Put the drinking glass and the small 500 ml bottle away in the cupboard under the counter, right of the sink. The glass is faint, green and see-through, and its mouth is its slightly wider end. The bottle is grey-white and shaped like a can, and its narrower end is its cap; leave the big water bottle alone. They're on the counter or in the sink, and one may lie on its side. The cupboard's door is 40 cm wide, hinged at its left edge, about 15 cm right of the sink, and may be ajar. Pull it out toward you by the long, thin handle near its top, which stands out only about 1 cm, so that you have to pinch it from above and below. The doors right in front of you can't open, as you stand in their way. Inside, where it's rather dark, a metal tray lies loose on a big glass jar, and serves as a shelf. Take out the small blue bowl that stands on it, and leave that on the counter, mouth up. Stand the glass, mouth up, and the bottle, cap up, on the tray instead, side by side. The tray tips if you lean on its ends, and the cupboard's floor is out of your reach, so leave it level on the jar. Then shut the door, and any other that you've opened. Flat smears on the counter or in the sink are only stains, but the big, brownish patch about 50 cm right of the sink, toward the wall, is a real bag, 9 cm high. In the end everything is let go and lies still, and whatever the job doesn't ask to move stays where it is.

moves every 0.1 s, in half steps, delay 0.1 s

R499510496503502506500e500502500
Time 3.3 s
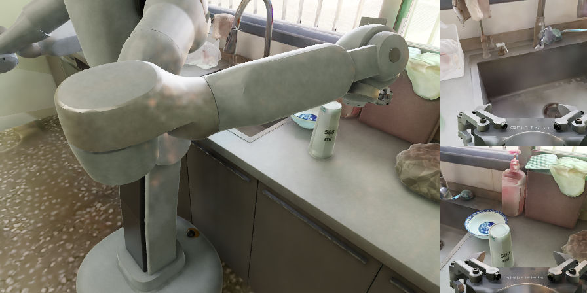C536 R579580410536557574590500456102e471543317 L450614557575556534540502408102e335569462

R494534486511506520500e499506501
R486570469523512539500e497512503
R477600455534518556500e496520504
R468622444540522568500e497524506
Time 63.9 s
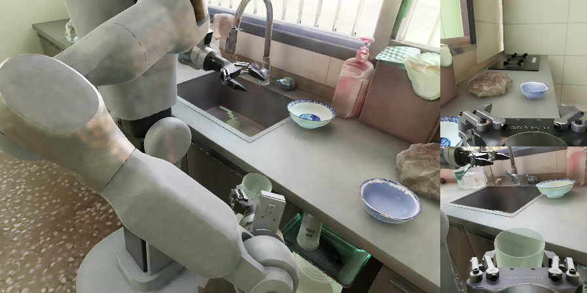C536 R521624379508535593597520484066e447541323 L530595460576521439437500422101e386606517

R507506499e503506500
R524526493497508497490e504522501
R549552487497518494490e504546507
R569578481497526492490e507572516
R590600480496532490490e514594523
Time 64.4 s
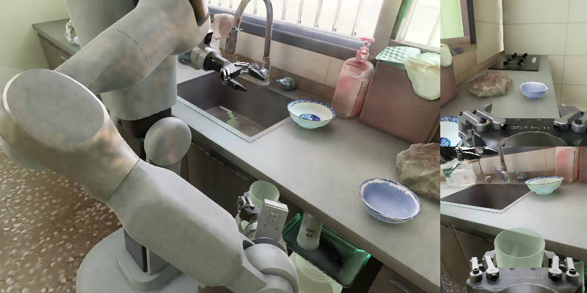C536 R530633377519536591595515474066e449550325 L530595460576521439437500422101e386606517

R603616481497536492490e520608531
R613630488499538490490e533620541
R619640496499540490490e541624552
R620646509499540493490e551624562
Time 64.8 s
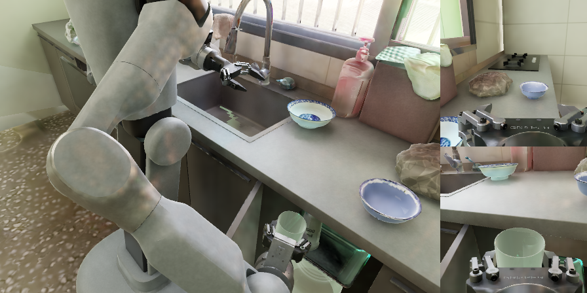C536 R552659374545537581586507449066e455572333 L530595460576521439437500422101e386606517

R620646526499538496490e561620572
R619638544500534497490e573612580
R615628560500530497490e580600584
R609614571500526497490e583586587
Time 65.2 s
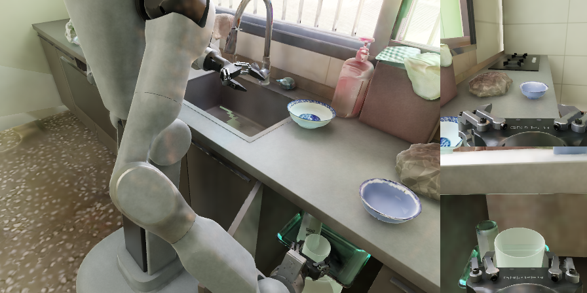C536 R573684379563537569573504431066e466591345 L530595460576521439437500422101e386606517

R601598580499522499490e581570586
R593578583499518499490e578554580
R581558580499514499490e571540573
R567542569497510497490e560528562
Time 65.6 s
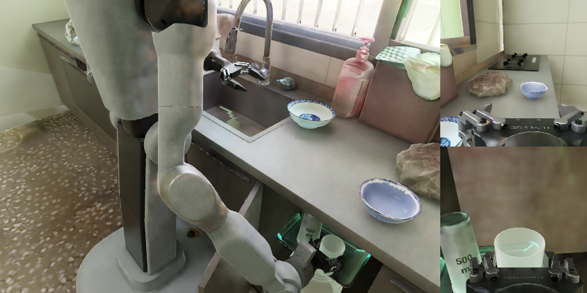C536 R595704396574537557561502421066e482605362 L530595460576521439437500422101e386606517

R548526553499506499490e546518545
R529514531e528510528
R511508511e511504511
R504504501
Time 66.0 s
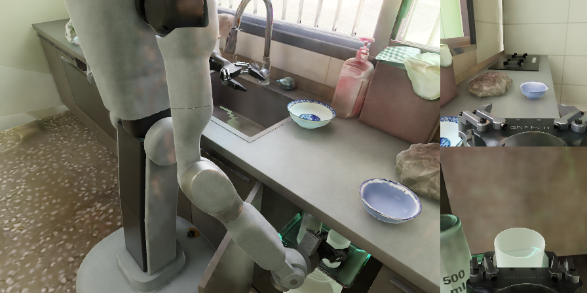C536 R602707403575537555559501419066e490608369 L530595460576521439437500422101e386606517

hold
R501496501
hold
hold
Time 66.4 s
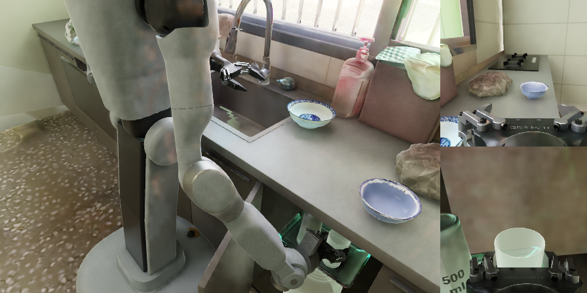C536 R602707403575537555559501419066e490608370 L530595460576521439437500422101e386606517

hold
hold
R500504500
R500508500
R501510501
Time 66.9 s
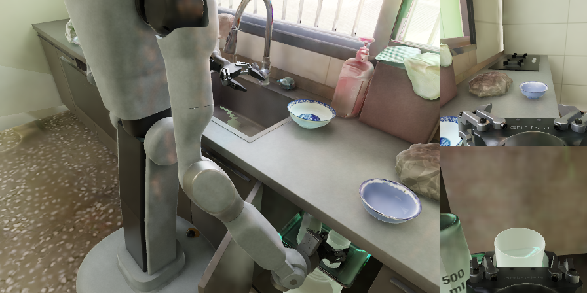C536 R601708403575537555558501419066e491608370 L530595460576521439437500422101e386606517

R503508500
R503508500
R503508500
R501508501
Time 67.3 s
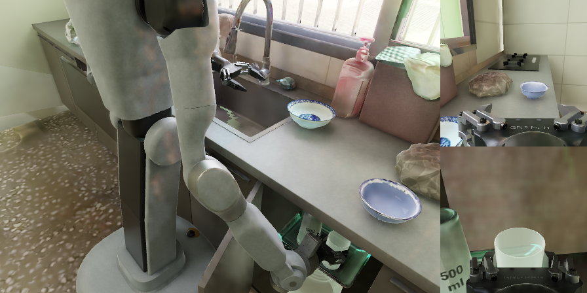C536 R602710403575537555558501419066e493609372 L530595460576521439437500422101e386606517

R501508501
R501508501
R501506501
R501504501
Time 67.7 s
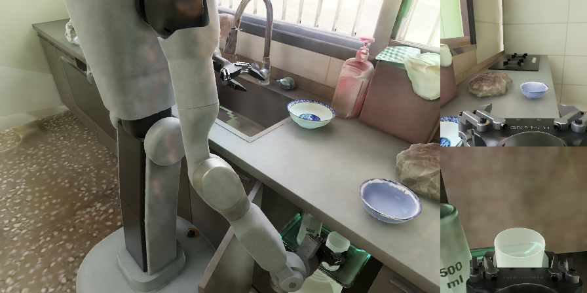C536 R602711403575537555558501419066e495609373 L530595460576521439437500422101e386606517

R501504501
hold
R501502501
R501504501
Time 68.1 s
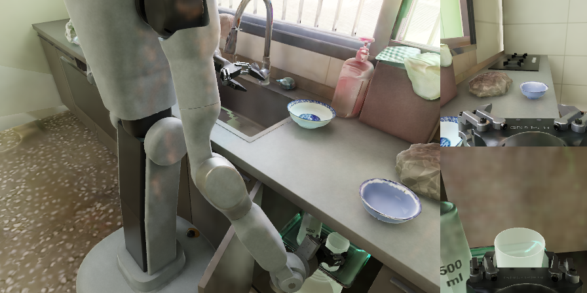C536 R602712403575537554558501419066e497609374 L530595460576521439437500422101e386606517

R501504501
R501504501
R500504500
R500506500
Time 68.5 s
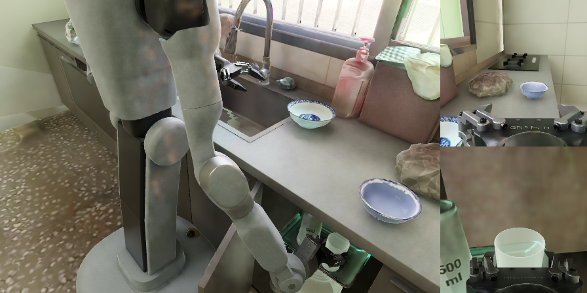C536 R602713403576536555558501419066e499609375 L530595460576521439437500422101e386606517

R497508500e506504514
R500500500
R500500500500500500490
hold
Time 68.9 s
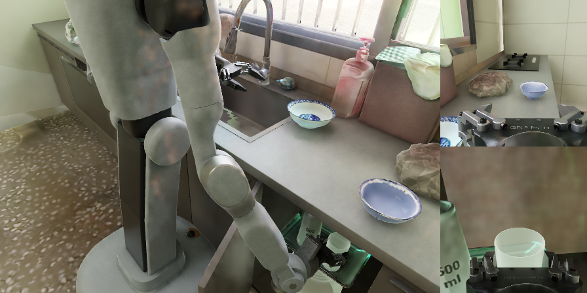C536 R602713403575536555559501419066e499609376 L530595460576521439437500422101e386606517

hold
hold
hold
R499502501500500500522
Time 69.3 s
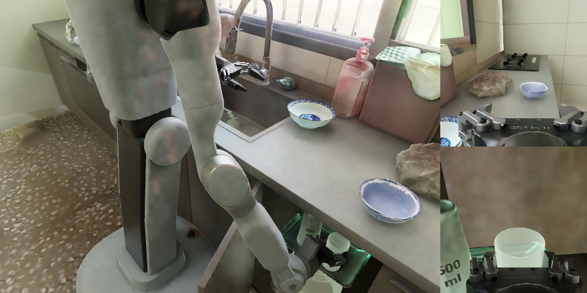C536 R602713403575536555559500419066e500609376 L530595460576521439437500422101e386606517

R499502501500500500522
R499500501500500500520
R500500500500500500507
hold
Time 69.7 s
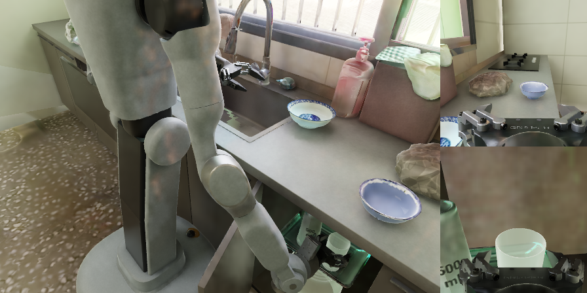C536 R603713403575536556559500420086e500609377 L530595460576521439437500422101e386606517

hold
hold
hold
R491494494
R482490487
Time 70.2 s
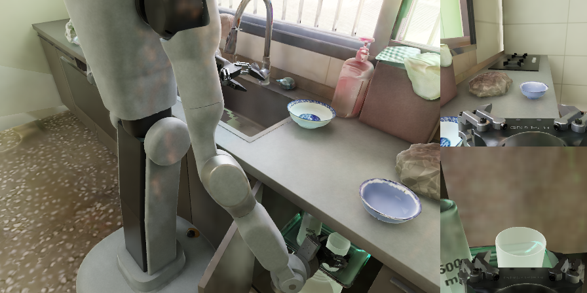C536 R602713403575536556560500420087e499609376 L530595460576521439437500422101e386606517

R479492482
R479492482
R481488482
R480490483
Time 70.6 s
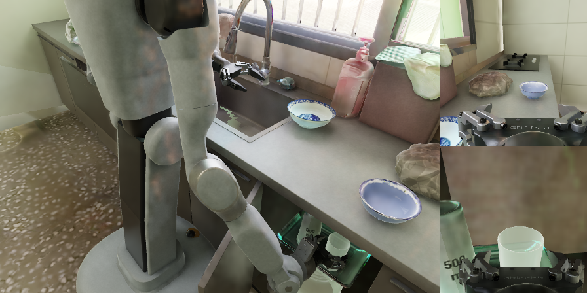C536 R598711400575536556560500420087e492609373 L530595460576521439437500422101e386606517

R479490482
R477490483
R479492482
R480490483500500500515
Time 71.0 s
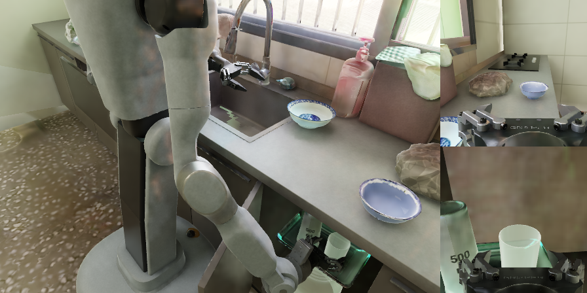C536 R594709397575536556560500420087e486608369 L530595460576521439437500422101e386606517

R479490482500500500515
R479492482500500500511
R457470469507504510500
R437444455516508518500
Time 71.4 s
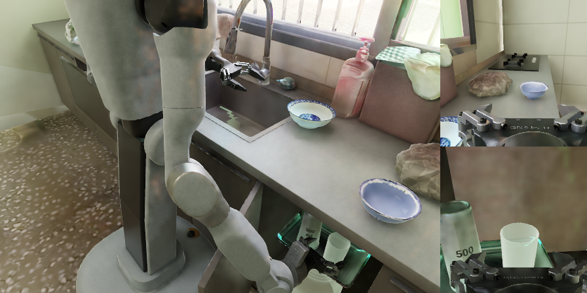C536 R589706394574537556559504419101e477606365 L530595460576521439437500422101e386606517

R422428451519506518500
R423424458520506517500
R423424467519508518500
R419426471519508518500
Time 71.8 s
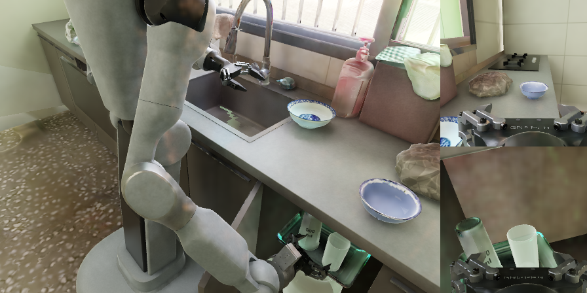C536 R573692385572540557552524418101e458598357 L530595460576521439437500422101e386606517

R418422481519506518500
R418424484519506518500e422420451
R418422495519506518500e427410448
R410430504517504520500
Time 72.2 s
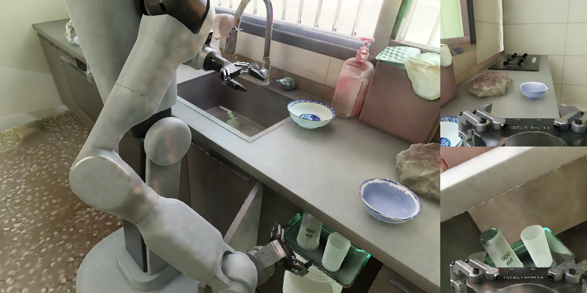C536 R558677382570541559543542420101e441584351 L530595460576521439437500422101e386606517

R411428513519506518500
R414426513519506518500e440402469
R418426520519506518500e453392462
R411432528516504521500
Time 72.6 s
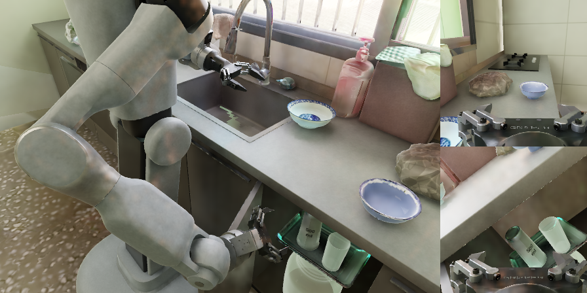C536 R541662384568541561533557425101e428567346 L530595460576521439437500422101e386606517

R411432536517504520500
R417430536517506517500e465394488
R420432542517506517500e477388480
R413436546516504518500
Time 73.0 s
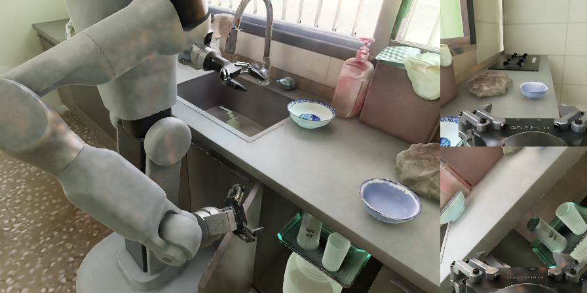C536 R527650391566542563522568431101e421549344 L530595460576521439437500422101e386606517

R418436549514504517500
R420436550516506515500e493396496
R455460531510504510500e510432484
R476490513503498506500
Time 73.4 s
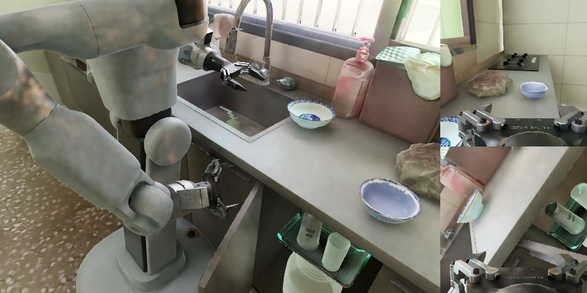C536 R512639399564542564512577437101e417532344 L530595460576521439437500422101e386606517

hold
hold
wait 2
R497508500497500503500e501500499
R487532504490496504500e503508497
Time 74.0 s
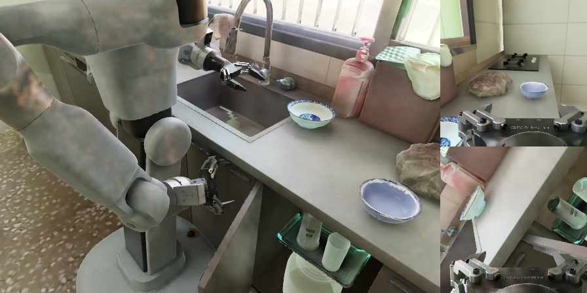C536 R510638400563543565512577438101e418529343 L530595460576521439437500422101e386606517

R475562512482492504500e504518496
R466586514475490506500e506530494
R461602514466488506500e508536494
R460608512462484502500e513542493
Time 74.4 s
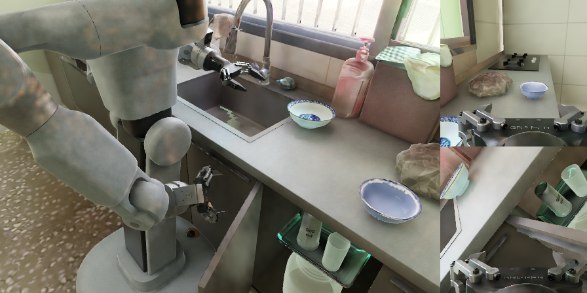C536 R503655402556558559514564424101e419534342 L530595460576521439437500422101e386606517

R466606512460482497500e514548491
R475598509459482493500e516550493
R485582510459482488500e516550496
R497566511462482482500e518548496
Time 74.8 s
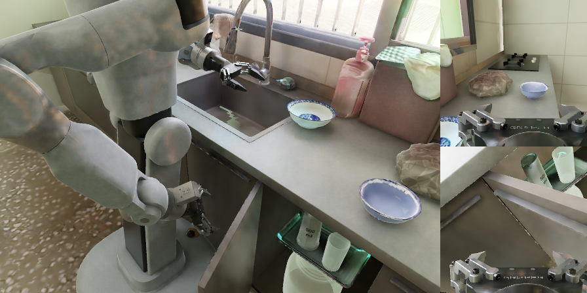C536 R498676402552572545528536411101e422543340 L530595460576521439437500422101e386606517

R510548515467484479500e518548496
R519530521472486478500e518544498
R523514522476488476500e516538498
R523502522483490478500e514532500
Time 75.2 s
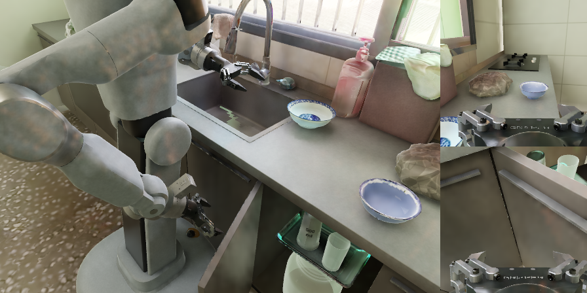C536 R500683404559573535540512409101e425550340 L530595460576521439437500422101e386606517

R517498520490492482500e511524500
R511498514494496489500e508516500
R504500507e503508500
R501500504
